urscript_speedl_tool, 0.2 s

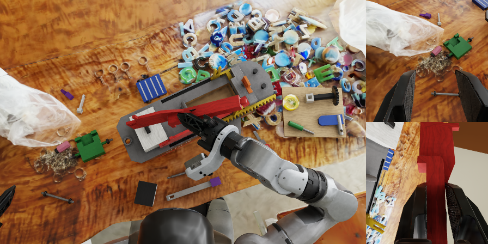R 3 619 150, -74 41 53, -41 -90 13, 17. L -355 641 21, 16 68 72, 97 2 -23, 39. Camera 846, 0 97 23, 100 0 0

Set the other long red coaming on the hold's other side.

speedl(in_tool([-0.001, -0.005, 0.001, 0.01, -0.01, -0.02]), a=5) # right
rq_move(255) # right
speedl(in_tool([0.000, 0.000, 0.000, 0.00, 0.00, 0.00]), a=5) # left
rq_move(135) # left
